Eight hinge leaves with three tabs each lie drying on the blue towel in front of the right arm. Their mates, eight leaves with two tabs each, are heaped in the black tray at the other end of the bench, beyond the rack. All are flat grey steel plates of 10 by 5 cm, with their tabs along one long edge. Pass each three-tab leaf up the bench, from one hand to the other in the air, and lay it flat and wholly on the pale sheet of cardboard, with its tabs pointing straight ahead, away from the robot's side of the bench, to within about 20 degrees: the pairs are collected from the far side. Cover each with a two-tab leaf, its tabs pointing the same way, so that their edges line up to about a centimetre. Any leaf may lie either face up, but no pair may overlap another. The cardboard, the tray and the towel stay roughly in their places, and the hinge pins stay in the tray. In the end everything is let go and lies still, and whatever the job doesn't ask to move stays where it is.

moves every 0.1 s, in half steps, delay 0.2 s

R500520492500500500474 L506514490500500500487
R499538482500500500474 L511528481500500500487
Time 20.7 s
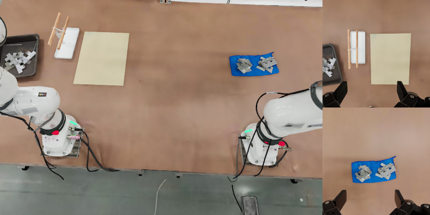C568 R658666447498600495600502498088e640598332 L391645457498600501600502496089e376598341

R497564472502500500475 L521544467500500500487
R496578462504500500491 L528554457
R496560462 L526540455
R496560452 L528540447
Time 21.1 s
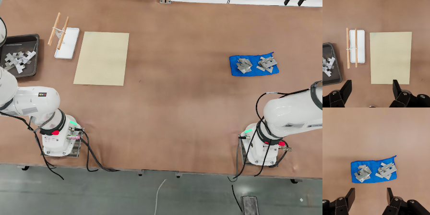C568 R657676445498600493600502498062e640598331 L393652456497600499600503496076e377598339

R498560448506500498500 L529542441504498496500
R498556450506500498500 L529542443504498496500
R498564446506500498500 L531550439504498496500
R500570444506500498500 L533554436504498496500
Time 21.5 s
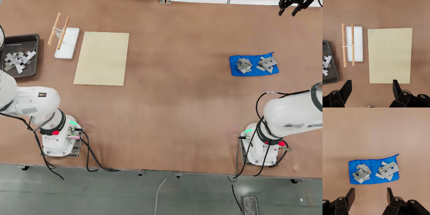C568 R657685441498600494600502497062e640597328 L396658451497600499600503495076e377597334

R500564448506500496500 L533550440504496496500
R502566446506500496500 L533552438504496496500
R502568446506500496500 L533554438506498496500
R502560450506500496500 L531548443506498496500
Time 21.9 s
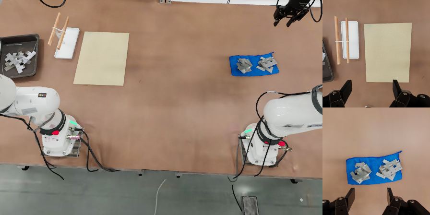C568 R656699435498600495600502498062e639597324 L400668444497600498600503496076e378597327

R504564450506500496500 L531550441506498496500
R504566450506500496500 L531550439504498496500
R504560452506500496500 L530544445504498496500
R504564450506500496500 L532546445504496496500
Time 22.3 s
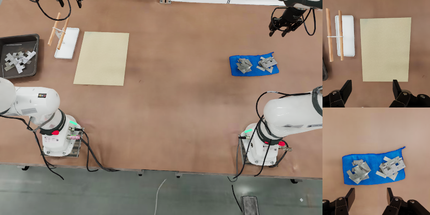C568 R655709430498600496600502498062e639596323 L403676438498600498600502496076e378596323

R506566450506500498500 L532546445506496496500
R506550456506500498500 L528536451506498496500
R506550458506500498500 L526536451506498496500
R504546462506500496500 L524532453506498496500
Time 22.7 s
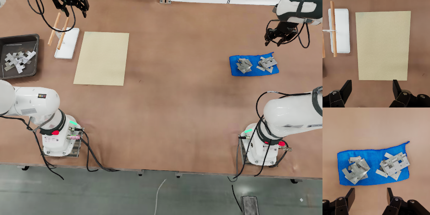C568 R655721425498600496600502497062e639596322 L407684433498600498600502496076e378597319

R505538468506498496500 L522526459506498496500
R507534470506498498500 L520522461504498496500
R507528474 L520518465504496496500
R507524478 L519514469506496496500
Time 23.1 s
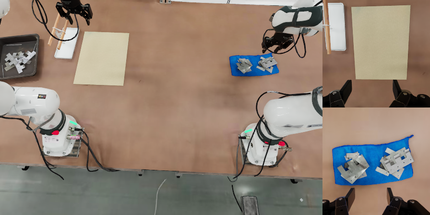C568 R654729420499600498600501497062e640596322 L409690428498600498600502496076e378597316

R507520482 L519510473506498496500
R507512488 L515502477506498496500
R508510490 L515500477506498496500
R510512492 L515500477506498496500
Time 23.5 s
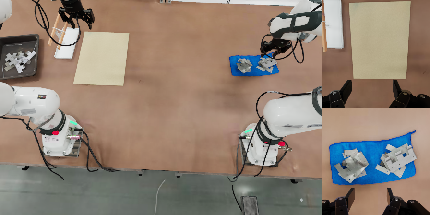C568 R654732418499600498600501497062e640596322 L410693426498600498600502497076e379597315

R510514490 L515502477506498496500
R510516490 L515504475504498496500
R508518490 L515504477504498496500
R508514494 L513500479506498496500
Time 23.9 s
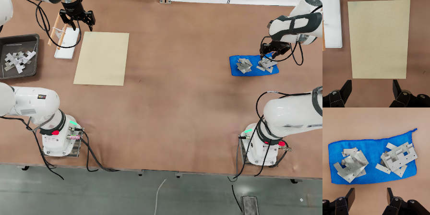C568 R654734416499600499600501497062e640596322 L411694424498600498600502496076e379597314

R510510496 L513496483506498496500
R510506500 L511492485506498496500
R510502500 L511490485506498496500
R510502500 L511490485506498496500
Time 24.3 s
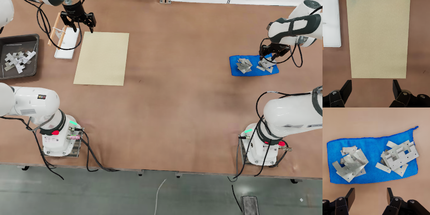C568 R654736416499600499600501497062e640596323 L411696424499600498600501496076e379597314

R510502500 L511490485506498496500
R510502500 L511490485504498496500
R510502500 L511492485504498496500
R510502500 L511492485504498498500
R508502500 L511492485504498498500
R506502498 L509492486504498498500
L509490488504498496500
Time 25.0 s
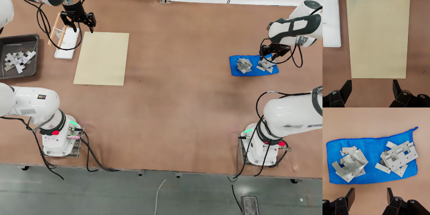C568 R655736416499600499600501498062e640596323 L411695424499600498600501497076e379597314

L507490488504498496500
L507490488504498496500
L507490488504498496500
L507490488504498496500
L505492488
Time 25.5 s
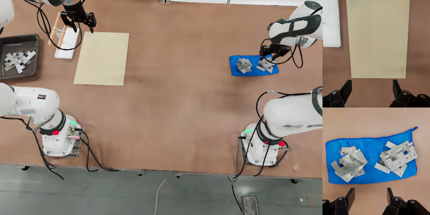C568 R655736416499600499600501498062e640596323 L412695424499600498600501497076e379597313

L504494490
L504498494
L504500498
L504502500
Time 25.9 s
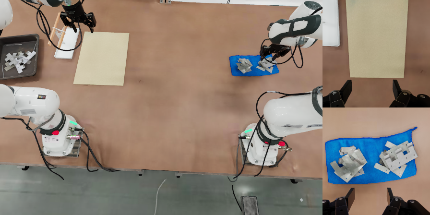C568 R655736416499600499600501498062e640596323 L412694422500600499600500498076e378598311

L504502500
L504502500
L504502500
hold
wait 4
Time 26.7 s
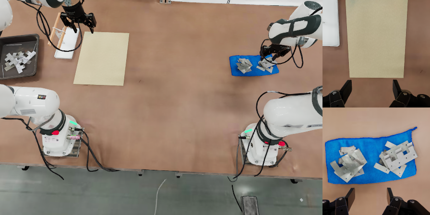C568 R655736416499600499600501498062e640596323 L412694422500600500600500497076e378598310

hold
R514504509502516500500
R527510517502532502500
R539518522502546506500
R543524528500554508500
R544528536500558510500
R544528542499560512500
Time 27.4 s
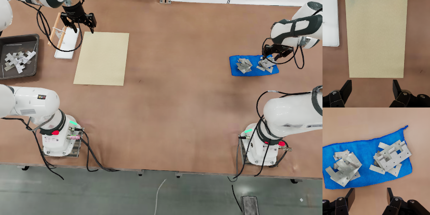C568 R660737416499600502598501483062e641597325 L412694422500600500600500497076e378598310

R542528546499560512500
R542528546499560512500
R542528546499560512500
R542530546497560512500
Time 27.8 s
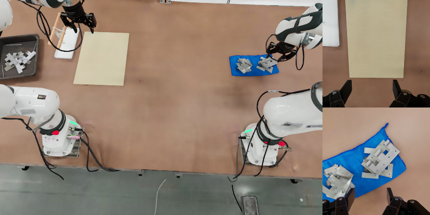C568 R668740421495600503588506453062e643598332 L412694422500600500600500497076e378598310

R542532546497558512500
R542534546497558512500
R536542544497560512500
R530548543497560512500
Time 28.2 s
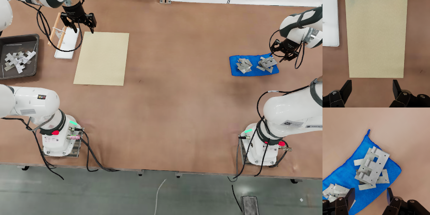C568 R674744424492600504575509434062e645600338 L412694422500600500600500497076e378598310

R522556537497558512500
R514562535495558512500
R507562530496542508500
R501558528498526506500
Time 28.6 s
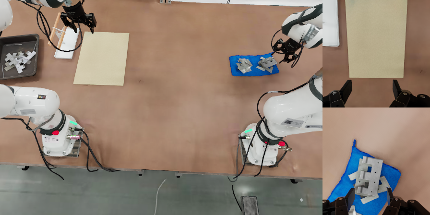C568 R678751427488599505551511415062e647604347 L412694422500600500600500497076e378598310

R497550524498516504500
R493534524500510504500
R493526522500508504500
R493522522502508504500
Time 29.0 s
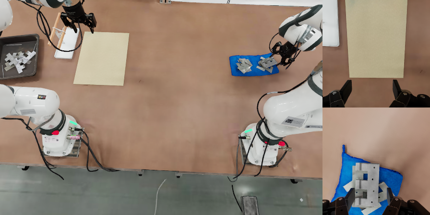C568 R678758428487599505546510412062e648607352 L412694422500600500600500497076e378598310

R493522520502508504500
R495520520502506504500
R495522518500506504500
R495522518
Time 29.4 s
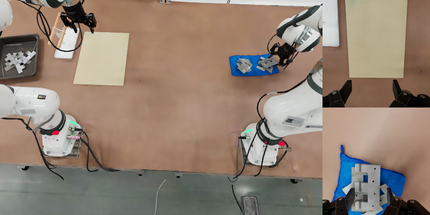C568 R678760428487599505545510411062e648608355 L412694422500600500600500497076e378598310

R495522520
R495520520
R497516520
R497512518
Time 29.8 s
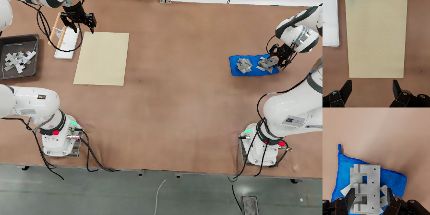C568 R677762428487599504545510411062e648609356 L412694422500600500600500497076e378598310

R499508518
R497506518
R497506518
R497506516
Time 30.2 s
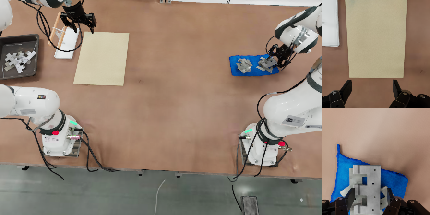C568 R677763429487599505544510411062e648610357 L412694422500600500600500497076e378598310

R497506516
R497506516
R497506516
R497506516
R497506514
R498506510
R498504504
hold
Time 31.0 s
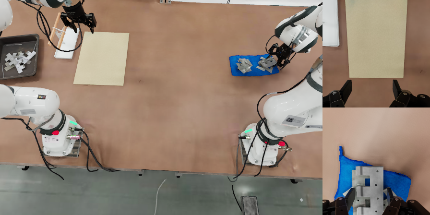C568 R677763431486599506542511410062e649610358 L412694422500600500600500497076e378598310

hold
R496498498
R496496498
R496496498
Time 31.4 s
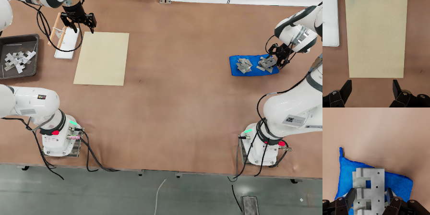C568 R677764431486599506543511410062e649611359 L412694422500600500600500497076e378598310

R498498498
R498498498
R498498498
R498498498
R498498498
R498498498500498500469
R498498498500498500469
R498498498500500500470
R498498498500500500481
R498498498500500500481
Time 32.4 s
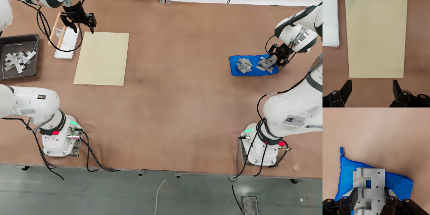C568 R677764431486599506543511410051e649611358 L412694422500600500600500497076e378598310

R498498498500500500481
R498498498
R498498498
R498498498
R498498498
R498486498
R498474498
R496456498
R496438498
R492420496
R490408492
R485408489
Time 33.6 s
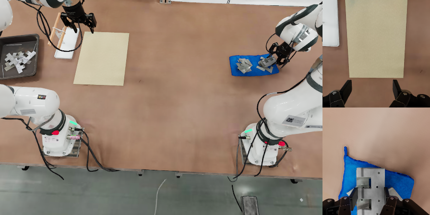C568 R676758433485599507544513411051e648608355 L412694422500600500600500497076e378598310

R481412485
R485438479
R491462474496504496490
R497482472496504496490
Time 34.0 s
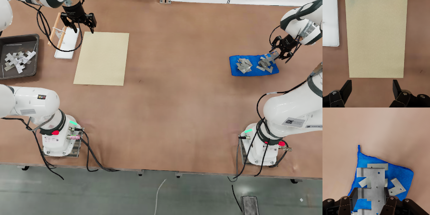C568 R674748434484598507544514411051e646605349 L412694422500600500600500497076e378598310

R501492474494504496490
R503494476494504496490
R503492480496504496490
R503490482496502496490
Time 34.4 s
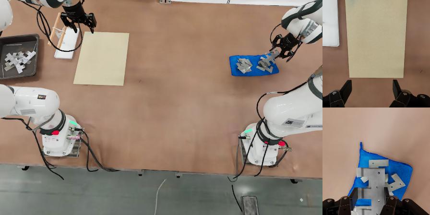C568 R674747433484598507544514411051e646604347 L412694422500600500600500497076e378598310

R503490482496502496490
R503490482496502496490
R503490482496502496490
R503490482496502496490
R501490484496504496490
R497490488
R496492492
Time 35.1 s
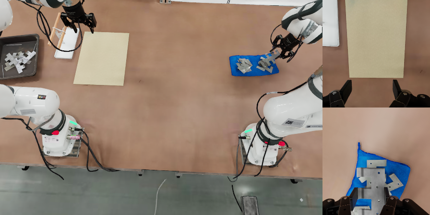C568 R674746432485599506544511411051e646603346 L412694422500600500600500497076e378598310

R498496494
R500498496
hold
hold
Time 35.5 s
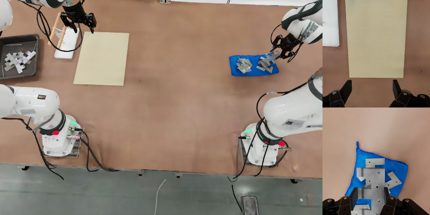C568 R674746431486599505543511410051e645603345 L412694422500600500600500497076e378598310

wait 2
R484482499500502504490 L506502506500490494500
R468468499500506508490 L512504509499480486500
R448448500499508514490 L517506513499474480500
R432434503499512518490 L517508515497472478500
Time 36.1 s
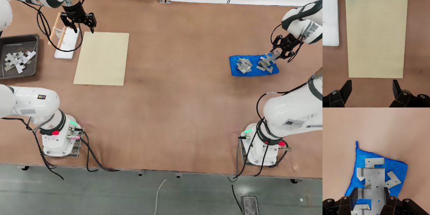C568 R673745431485599505542511410051e645602344 L413694422503600500600497502076e378598310

R442444505501510516490 L511510514497478482500
R434448509501512518490 L511512514495478482500
R422454509501512522490 L515512513495478482500
R420462510501512522490 L515512513495480484500
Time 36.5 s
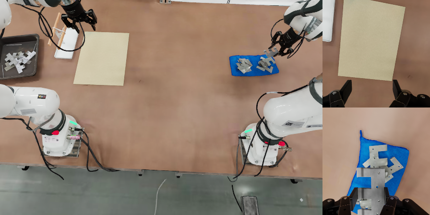C568 R664735430478597504537512408051e644600338 L416694424513599500598487516076e378598311

R411466514501514522490 L515512513493480482500
R405470514499514524490 L517512513493478482500
R409474514499514522490 L515512513493480482500
R407476516499514522490 L515514513493478482500
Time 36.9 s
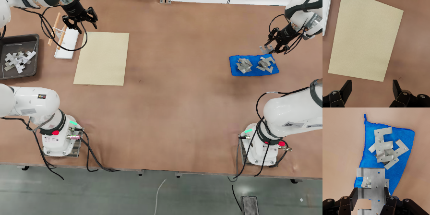C568 R652730431468595503530513406051e642599335 L418695426522598500594479527076e378597313

R405478516499514522490 L515514513491478480500
R409480516499514522490 L513512513491480482500
R405482516499514522490 L513512513491480482500
R403484516497514524490 L515512515491478482500
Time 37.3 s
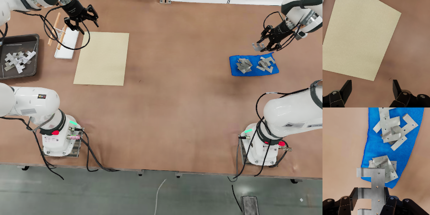C568 R639728432460592503524514404051e641599334 L420696427530595500588472538076e377597314

R409486516497514522490 L515512513491480482500
R407488518497514522490 L515512513489480482500
R403488520497514524490 L515512513489480482500
R409490520497514522490 L515512513489480484500
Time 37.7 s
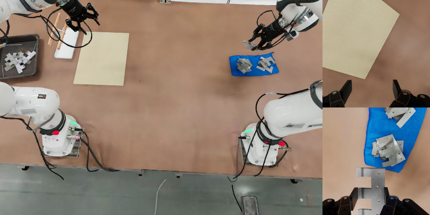C568 R626726432452587503517513402051e639598334 L422696429539592499581466548076e377597317

R407492520495514522490 L515512515489480482500
R403494520495514522490 L517512515487480483500
R409496522495514522490 L515512513489482482500
R407498524495514522490 L515512515487482483500
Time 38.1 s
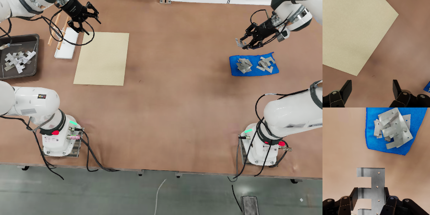C568 R614724433445583503512511401051e638598334 L424697430546589499573463557076e377597319

R405500524493514524490 L515512515487480483500
R411504526493512522490 L515512515487482483500
R409506528491512522490 L515512515485482483500
R405506532491514522490 L515512517485482483500
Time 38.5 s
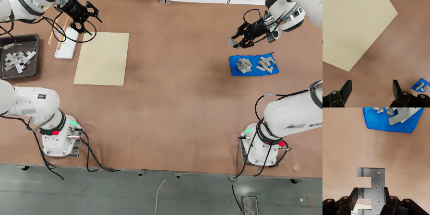C568 R601722433437577503506509401051e637599334 L426698432553585499564460566076e376596321

R409504534491512522490 L515510515485484483500
R406502538491512522490 L517508515483484483500
R402502542491512524490 L519508517483482481500
R408502542491512522490 L519506515483484483500
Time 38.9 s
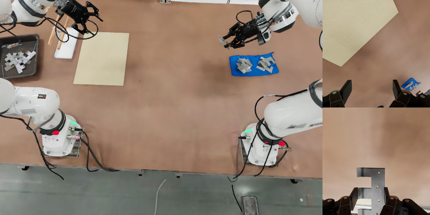C568 R587721433429571503500504400051e635599337 L428699433561579500552460575076e376596325

R404504542491512522490 L519506515481486483500
R400502543491512524490 L519504515481486481500
R406502542491512522490 L519502515481486481500
R404502542489512523490 L519502517481486479500
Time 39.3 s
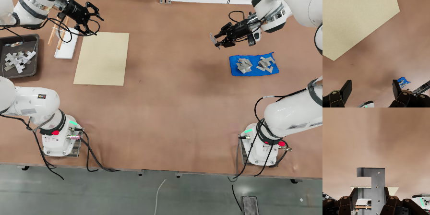C568 R573720434423564502496499400051e633601340 L430700435567574500542462582076e376596328

R400502543489512525490 L521502519479488479500
R406502542489512525490 L519502517481490481500
R404504542489512525490 L519502519479490481500
R400504545489512525490 L521502519479488479500
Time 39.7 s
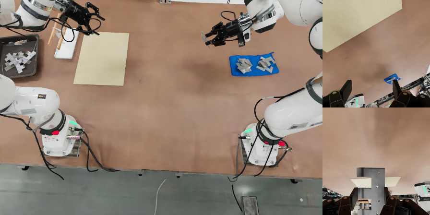C568 R562718435418558502494494400051e631602344 L432700436572569500533465588076e375597331

R406504544489512523490 L519502519479488481500
R402504542489512523490 L519502519479490479500
R398504543487512525490 L519502519477490479500
R406504542489510523490 L519502519479490481500
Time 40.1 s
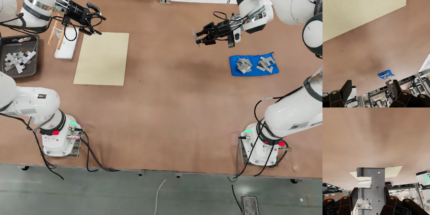C568 R548717436413549502491487401051e628605349 L434701438579562500522471593076e375597336

R402504542487510525490 L519504519479490481500
R400504545487512525490 L521502519477490479500
R406504544487512525490 L519502517479492479500
R402506544487510525490 L517502519477492479500
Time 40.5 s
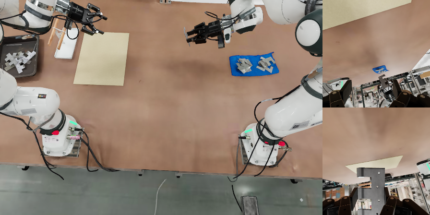C568 R535716437409541501490481402051e625608353 L436701439584555500514479597076e375598340

R398506545485510525490 L517504519477492479500
R404506544485510523490 L517504519477492481500
R400506545485512525490 L519504519477492479500
R398506545485512525490 L519504519477492479500
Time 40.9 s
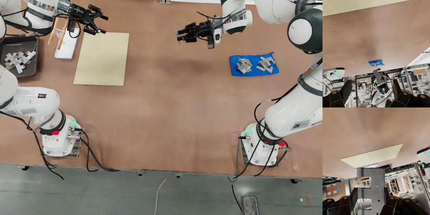C568 R523715438406533500491475404051e622611358 L438702441588548500508487599076e375599344

R406506542487512525490 L517502519477494481500
R402508542485510525490 L517504519477494479500
R400508545483510525490 L517502521475494479500
R406508546485510525490 L517504519477496479500
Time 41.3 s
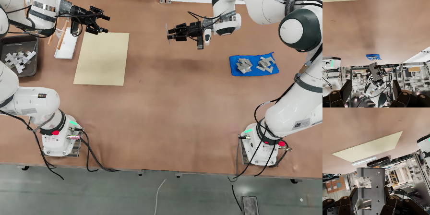C568 R510713439403525500492469405051e618616363 L440702442591540499502497600076e374600349

R402510546485510525490 L517506519477496479500
R398510545483510525490 L517506519475496479500
R406510544483510525490 L515506519477496481500
R402510544483510525490 L517506519475496479500
